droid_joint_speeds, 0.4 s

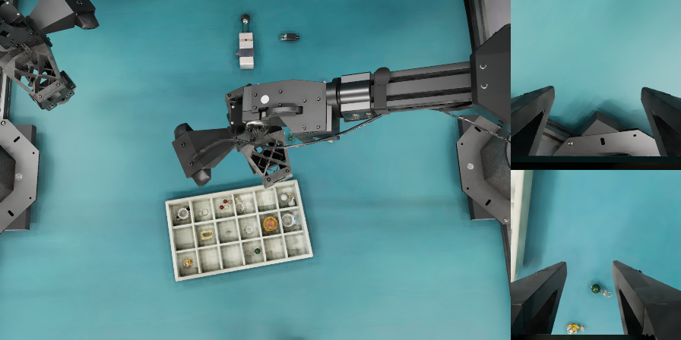R joints -5 25 0 0 65 -27, 31 -18 63, 0 -1 -100, 92 39 -1, 31. L joints 43 -22 49 0 64 7, 139 314 109, -1 1 -100, -81 -59 0, 63. Camera -152 -8 794, 20 0 -98, -2 -100 0

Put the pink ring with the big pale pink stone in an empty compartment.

[-0.21, -0.18, 0.30, -0.01, -0.11, -0.37, 0.49, 0.00, 0.00, 0.00, 0.00, 0.00, 0.00, 0.01]
